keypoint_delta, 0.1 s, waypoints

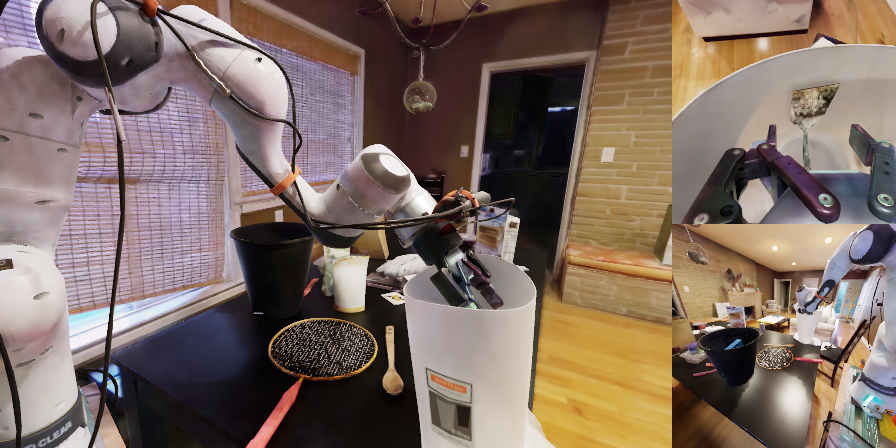R 253 258 503, 56 69 -45, -63 0 -78, 73. Camera 539, 0 22 98, 100 -1 0

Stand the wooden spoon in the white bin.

R493479504497501496502500503
